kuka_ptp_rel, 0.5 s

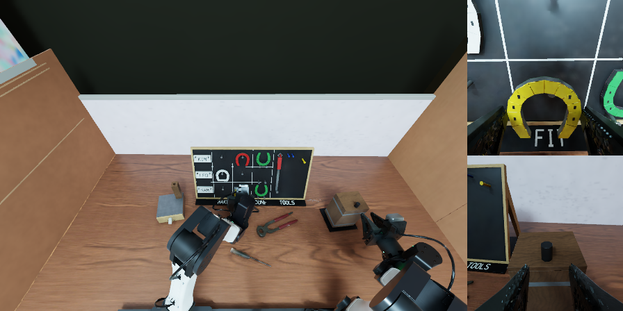R joints -53 80 17 54 -61 -7, 289 -403 189, 99 11 -9, 11 -99 -1, 35. L joints -35 115 48 40 -30 -14, 443 56 86, 92 0 -38, -1 -100 -2, 61. Camera -44 65 849, 69 3 -72, 2 -100 -2

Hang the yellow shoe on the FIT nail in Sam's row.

R: GRIP(35.8)
L: PTP_REL {A1 0.22, A2 0.12, A3 0.04, A4 0.16, A5 -0.16, A6 0.26}
L: GRIP(21.1)
